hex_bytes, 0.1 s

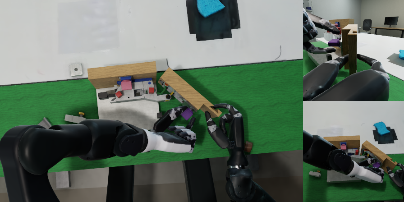R 155 1124 123, -80 -4 61, 61 -1 80, 14, tips 6 100 171, 8 133 185, -6 94 121, -25 98 124, -43 98 120. L 93 1098 110, 51 24 83, 52 68 -51, 43, tips 5 111 164, 5 176 168, 14 113 108, 34 116 106, 51 119 104. Camera 1218, 0 99 13, 100 0 0

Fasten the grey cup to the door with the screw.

800800800800800800FFF8008008008008008008008008008008008008008008008058078007C180F73C770800800800800800800800800800800800800800800800
